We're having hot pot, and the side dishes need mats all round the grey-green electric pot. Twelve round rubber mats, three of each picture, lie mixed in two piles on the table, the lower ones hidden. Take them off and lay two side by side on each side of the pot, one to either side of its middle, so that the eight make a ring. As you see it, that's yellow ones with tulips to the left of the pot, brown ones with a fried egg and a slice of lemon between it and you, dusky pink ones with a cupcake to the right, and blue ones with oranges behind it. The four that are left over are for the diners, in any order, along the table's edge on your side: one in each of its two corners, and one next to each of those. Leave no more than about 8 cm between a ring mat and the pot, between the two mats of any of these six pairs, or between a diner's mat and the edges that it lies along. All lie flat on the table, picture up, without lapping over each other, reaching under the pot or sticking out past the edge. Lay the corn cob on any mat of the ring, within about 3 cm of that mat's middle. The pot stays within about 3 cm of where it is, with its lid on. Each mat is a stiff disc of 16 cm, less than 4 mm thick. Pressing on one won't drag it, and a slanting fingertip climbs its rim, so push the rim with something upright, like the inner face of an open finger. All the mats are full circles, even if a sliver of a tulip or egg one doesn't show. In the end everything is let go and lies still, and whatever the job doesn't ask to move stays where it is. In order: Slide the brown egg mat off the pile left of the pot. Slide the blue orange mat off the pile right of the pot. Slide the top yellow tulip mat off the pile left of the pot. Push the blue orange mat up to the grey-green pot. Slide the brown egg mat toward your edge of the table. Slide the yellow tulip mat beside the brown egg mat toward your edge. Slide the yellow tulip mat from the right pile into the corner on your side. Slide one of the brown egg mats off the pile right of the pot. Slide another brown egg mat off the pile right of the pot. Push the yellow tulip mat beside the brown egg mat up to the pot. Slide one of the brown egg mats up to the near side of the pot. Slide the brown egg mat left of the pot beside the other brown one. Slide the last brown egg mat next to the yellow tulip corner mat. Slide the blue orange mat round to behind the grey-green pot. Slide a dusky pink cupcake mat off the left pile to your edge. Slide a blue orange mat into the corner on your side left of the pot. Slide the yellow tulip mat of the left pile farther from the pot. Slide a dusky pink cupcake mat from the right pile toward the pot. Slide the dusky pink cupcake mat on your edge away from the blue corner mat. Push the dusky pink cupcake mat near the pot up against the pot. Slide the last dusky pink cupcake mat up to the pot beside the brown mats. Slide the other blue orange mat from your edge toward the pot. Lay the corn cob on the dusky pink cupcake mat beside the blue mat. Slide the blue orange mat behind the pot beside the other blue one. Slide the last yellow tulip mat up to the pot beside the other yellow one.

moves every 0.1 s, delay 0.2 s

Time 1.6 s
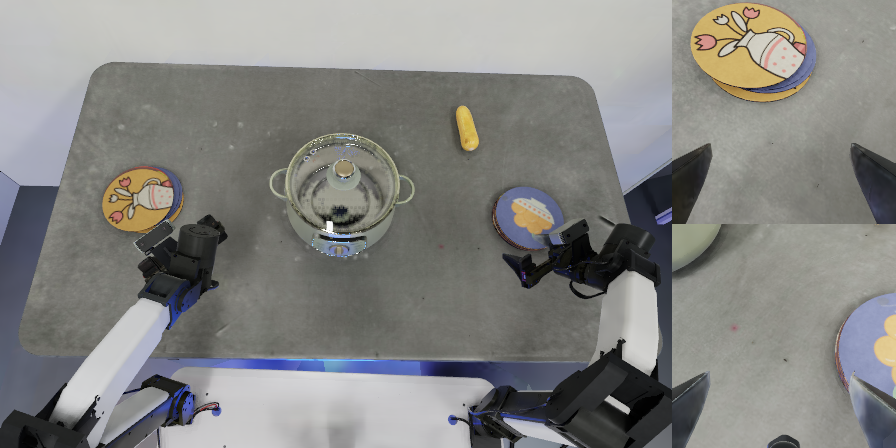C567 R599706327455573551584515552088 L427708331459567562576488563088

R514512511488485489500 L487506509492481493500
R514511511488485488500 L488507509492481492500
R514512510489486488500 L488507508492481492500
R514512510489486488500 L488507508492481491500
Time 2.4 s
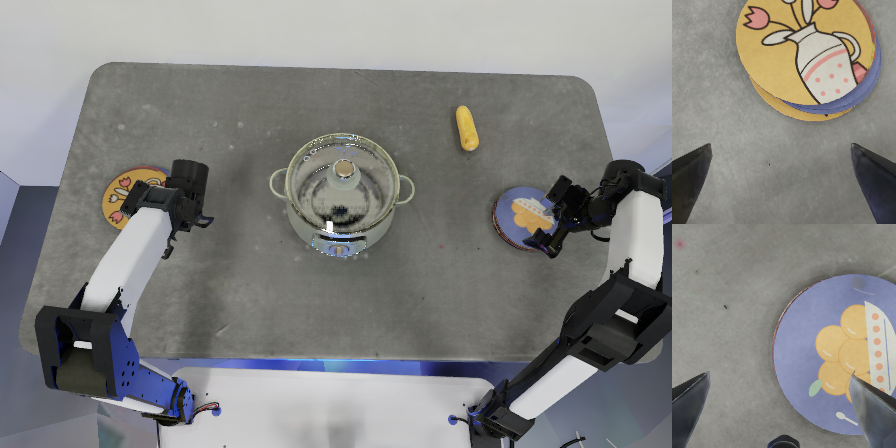C567 R613713339472595516564506577088 L418712342454585526535490593088

R515513510491487486500 L489508507495482490500
R515513510491487486500 L489508507495482490500
R515513511492487486500 L490508506495482490500
R516514510492487486500 L490508506496481490500
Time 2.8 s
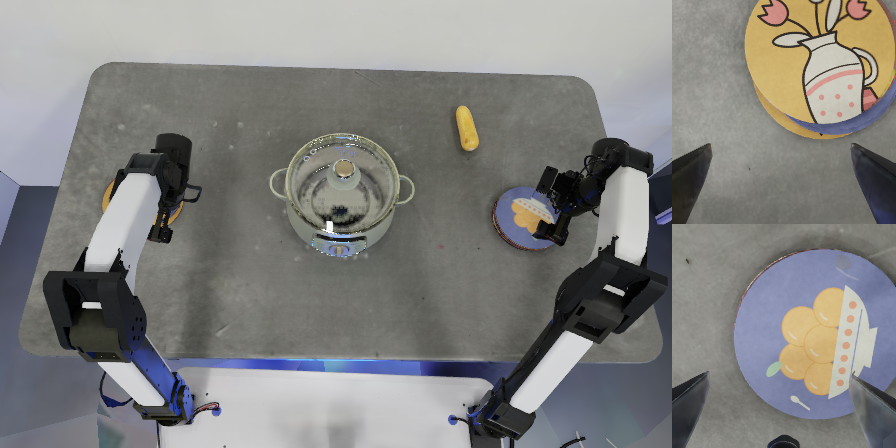C567 R619716345489599504550502586088 L414713347462592512511492599088

R514513509493488487500 L490508506497481490500
R512512508494490488500 L490508506497482489500
R509510505495492491500 L490509506498482489500
R508510504496494493500 L490509506498482489500
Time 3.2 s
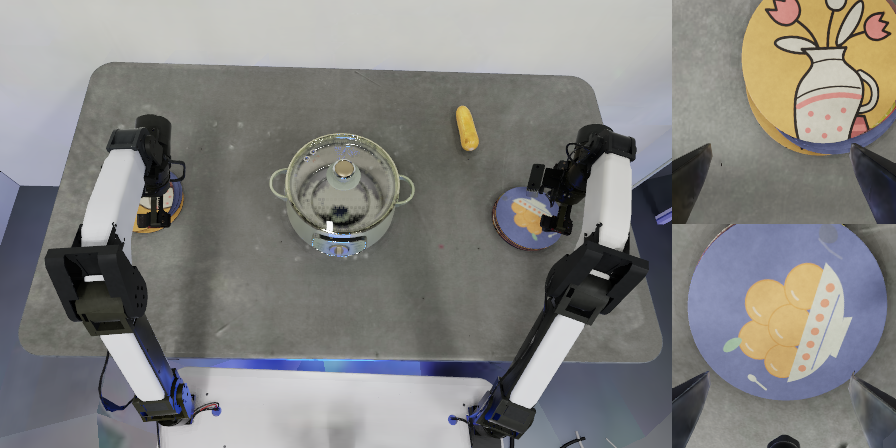C567 R626719351509600497536499593088 L410715353473596503486493599088

R505508501497497497500 L490509506499481490500
R501507499498498500500 L491509506499481490500
R499506498 L491509506500481490500
R498506497 L491510506500482490500
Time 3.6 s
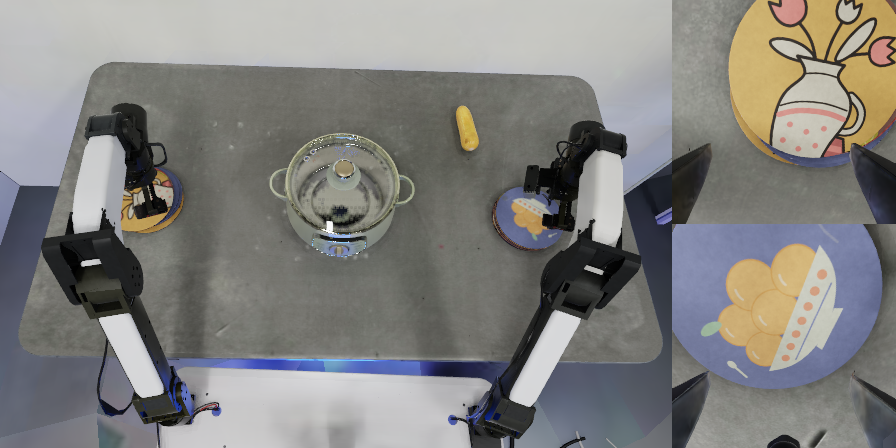C567 R629721353517598496530498595088 L406717358487599501462494592088

R498505497497500501500 L491509507501482490500
R498505497 L491510507502482490500
R499505497 L492509507502482491500
R499504498 L493509506502484492500
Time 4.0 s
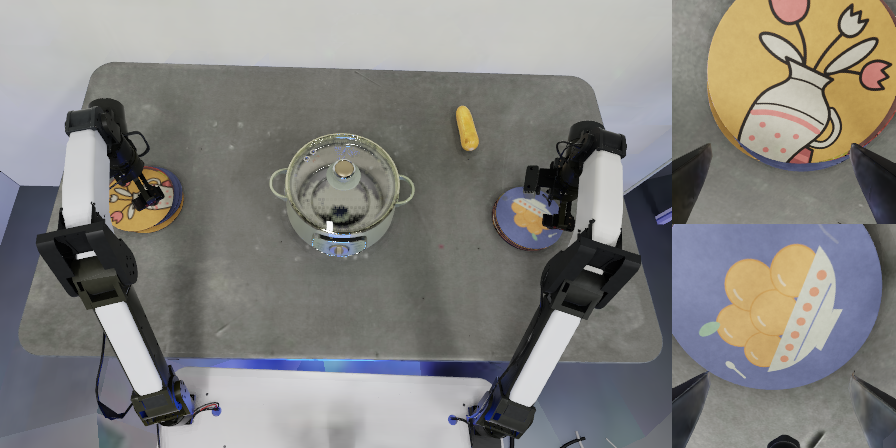C567 R629721353517598496529499596088 L401718362499600504441496580088

R499502499 L496508504501488494500
L496508503500490496500
L496508503500491496500
L496508503501491496500
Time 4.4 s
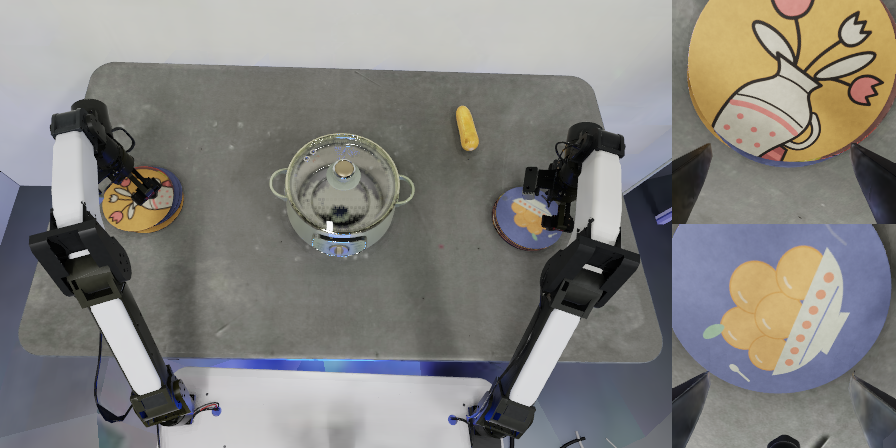C567 R628722352517598494529501596088 L399720365507599510426498568088

L497507500500494497500
L498508500499494497500
L498507501500493497500
L498507500499495498500
